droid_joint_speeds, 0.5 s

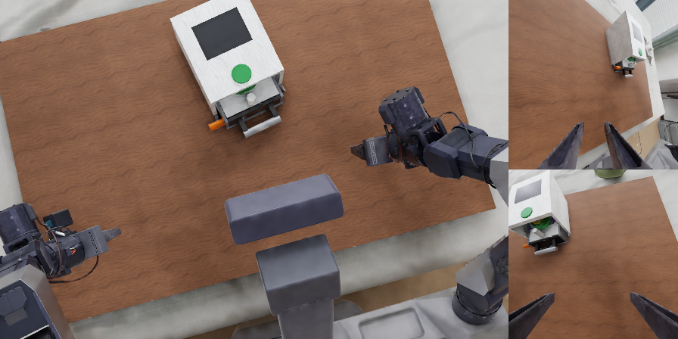R joints 20 79 -43 10 -5 17, 288 -247 185, 29 17 -94, -2 -98 -18, 93. L joints 14 83 -41 18 -45 9, 265 274 189, 18 -60 -78, -2 -80 60, 26. Camera 136 39 1342, 15 -4 -99, -28 -96 0

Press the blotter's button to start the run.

[-0.20, -0.17, 0.19, 0.03, 0.12, -0.10, 0.00, 0.00, 0.00, 0.00, 0.00, 0.00, 0.00, 0.72]
